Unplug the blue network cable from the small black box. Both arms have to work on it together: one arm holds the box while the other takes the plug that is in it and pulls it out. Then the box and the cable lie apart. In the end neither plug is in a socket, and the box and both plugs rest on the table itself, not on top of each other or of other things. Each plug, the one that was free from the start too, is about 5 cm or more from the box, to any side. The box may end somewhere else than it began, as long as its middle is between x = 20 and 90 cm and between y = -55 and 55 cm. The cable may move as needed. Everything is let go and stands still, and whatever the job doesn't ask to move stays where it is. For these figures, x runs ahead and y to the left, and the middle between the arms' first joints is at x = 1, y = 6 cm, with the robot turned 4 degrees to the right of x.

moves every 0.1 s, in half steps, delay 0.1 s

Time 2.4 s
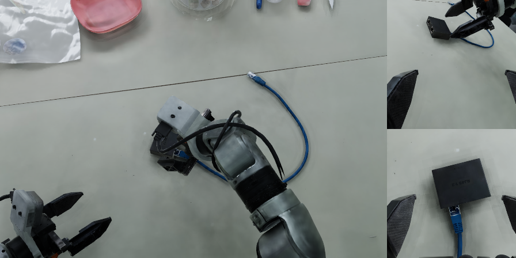C565 R484681328446579530553504585085e526637273 L454668294573527563567454442086e421659222

R494486505
R494486505
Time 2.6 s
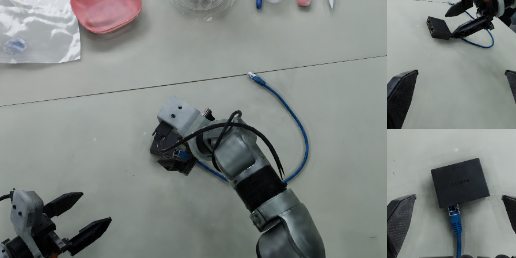C565 R484681328447579530553504585085e526637273 L454668294573527563567454442086e421659222

R494486505
R495488507
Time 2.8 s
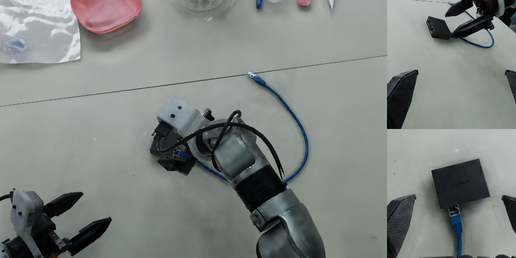C565 R484681328446579530553503585085e526637273 L454668294573527563567454442086e421659222

R495488507
R495488507
R495488507
R495488507
R495488507
R484498513
R474510519506500501500
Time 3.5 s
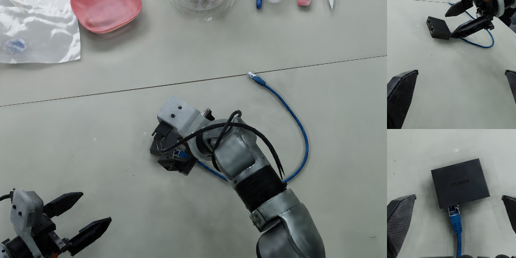C565 R484681329446579530553503585085e525637273 L454668294573527563567454442086e421659222

R472520520
R481522521506502501500
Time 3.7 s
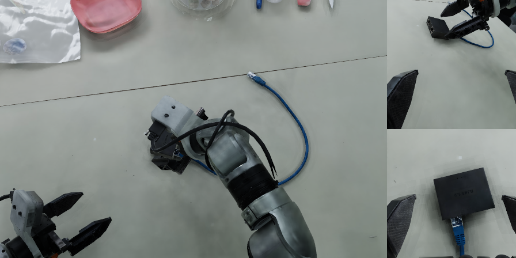C565 R481683329445578530552504585085e522637274 L454668294573527563567454442086e421659222

R490512519
R494506515
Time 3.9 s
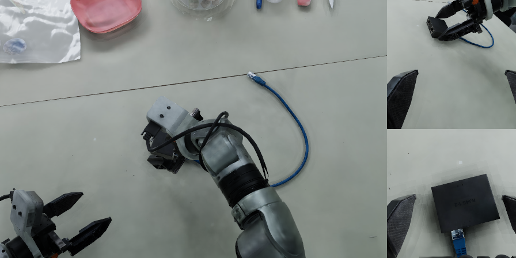C565 R479685331445578531553503585085e519636274 L454668294573527563567454442086e421659222

R498498510503500500460
R498496507503500500460
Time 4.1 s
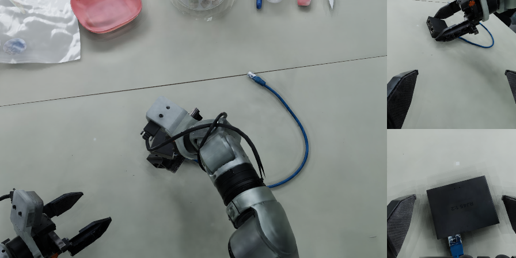C565 R479686332446578532554502584078e517635274 L454668294573527563567454442086e421659222

R497492505503500500460
R498492504502500499460
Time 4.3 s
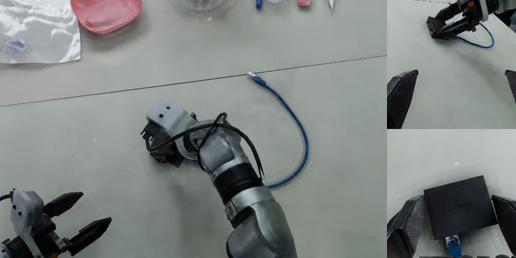C565 R479686332446577532554503584064e516635274 L454668294573527563567454442086e421659222

R497492503502498499460
R495492504502498499460
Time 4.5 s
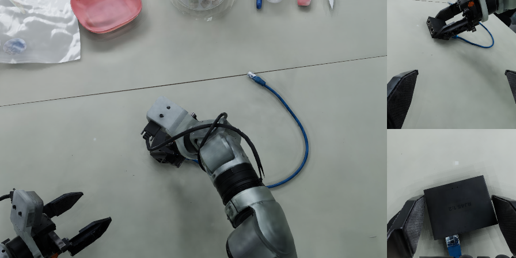C565 R479686332446577532554503584064e516635274 L454668294573527563567454442086e421659222

R496466501505508506490 L505500503499498496460
R496442498507516515490 L509498508498498494460
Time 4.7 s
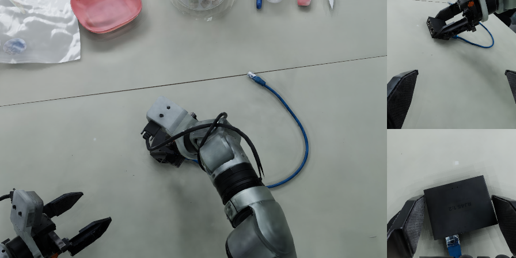C565 R479686332446578533555502584064e517636274 L455668294573527563567454442079e421659222

R485436491507524525490 L518498516496496488460
R474442487510526531490 L526496520495494484478
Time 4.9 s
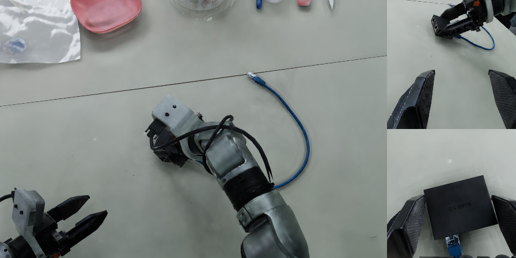C565 R481683332446575538560503580064e522639273 L455668295572526564567453443046e422660222

R478450489511530532490 L529496520495494481491
R487448493512532531490 L529496520493494482500
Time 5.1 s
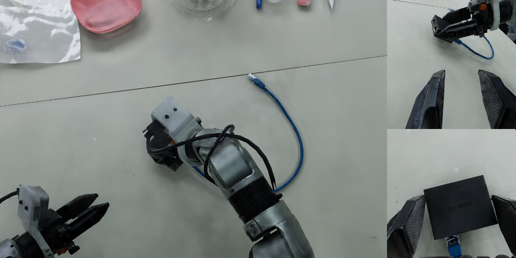C565 R479681330444570544567507574064e525643270 L458668297572523565566448445032e424661224

R486446496512532531490 L530496522493494482500
R487448493511530532490 L530496522493494482500
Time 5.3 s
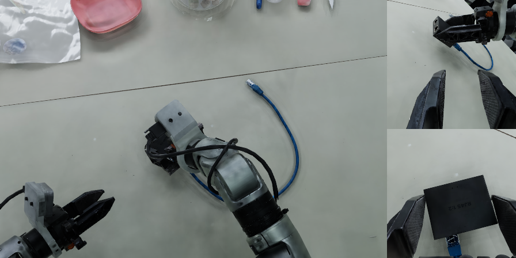C565 R479678329443564552573511567064e526648266 L460668299571520567565444448031e427662225

R489450493512532531490 L530496522493494482500
R492452494512532531490 L532496520495494481500
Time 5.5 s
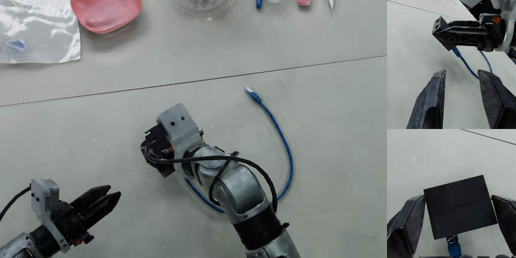C565 R478675328444558559579516560064e525652263 L462668301571518569563440451031e429663226

R492452491512532531490 L532496520494496479500
R494454492512532531490 L532494520495496481500
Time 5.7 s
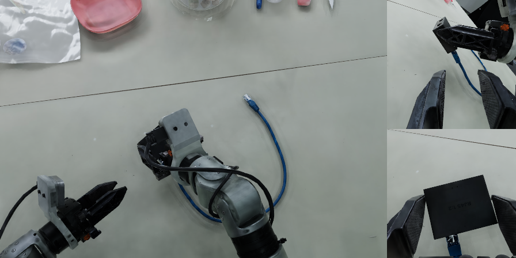C565 R477673327446552566583522551064e523656258 L465668303570515570560435454031e432665228

R495462497512520521490 L523494515497498487500
R495464497512518518490 L523494512498498488500
